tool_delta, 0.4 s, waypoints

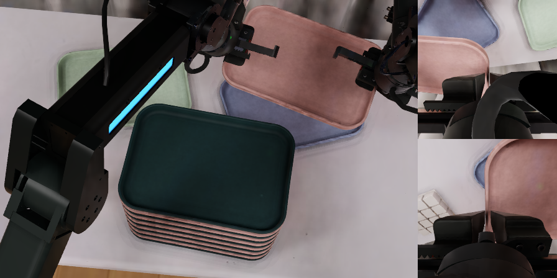R 283 744 464, 5 93 36, -91 -10 39, 6. L 62 746 534, 30 84 44, -91 11 40, 6. Camera 898, 3 90 44, 100 -3 0

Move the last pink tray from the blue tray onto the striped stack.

R545527430498502492494 L540513412495499493494
